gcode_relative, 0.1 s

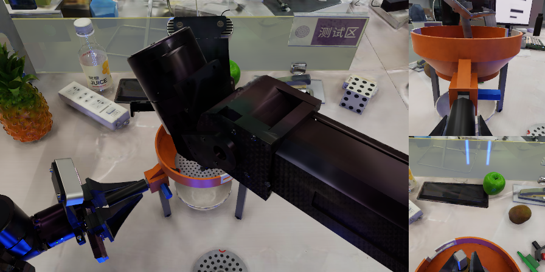R 434 -25 273, 86 1 -50, 1 -100 0, 10. L 362 85 126, 46 -88 4, -89 -47 -1, 20. Camera 71 -26 604, 65 -1 -76, -1 -100 0

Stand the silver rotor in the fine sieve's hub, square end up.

T1 G91 G1 X-1.2 Y0.1 Z-2.6 A0.1 B-0.3 C0.0 S0.0
T2 G91 G1 X0.0 Y0.0 Z0.0 A0.0 B0.0 C0.0 S0.0
